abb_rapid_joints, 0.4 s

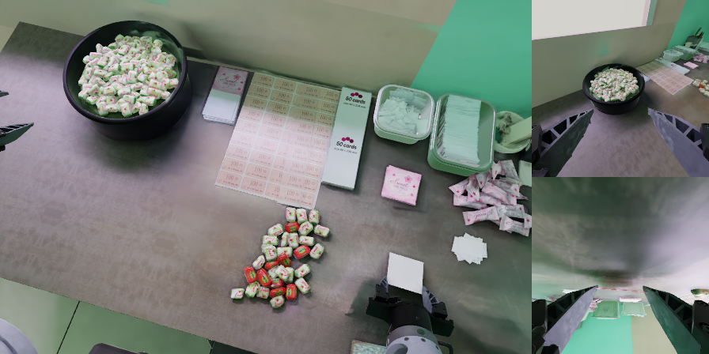R joints -30 -22 -44 -123 -104 30 56, 287 -246 21, 73 0 -68, 0 100 0, 66. L joints 152 -21 -138 -84 -54 4 -52, 363 487 198, 70 -43 -57, -52 -85 0, 83. Camera 102 -29 846, 37 10 -92, 26 -97 0
T_ROB_R: MoveAbsJ [-30.0,-22.3,-44.3,-122.5,-103.9,30.1,56.1], vmax, fine, tool0;
T_ROB_R: g_MoveTo 66.3;
T_ROB_L: MoveAbsJ [152.4,-21.4,-138.2,-83.7,-54.0,4.2,-51.6], vmax, fine, tool0;
T_ROB_L: g_MoveTo 82.6;

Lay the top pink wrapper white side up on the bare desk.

T_ROB_R: MoveAbsJ [-29.7,-22.1,-44.3,-122.7,-103.8,29.8,56.2], vmax, fine, tool0;
T_ROB_R: g_MoveTo 78.9;
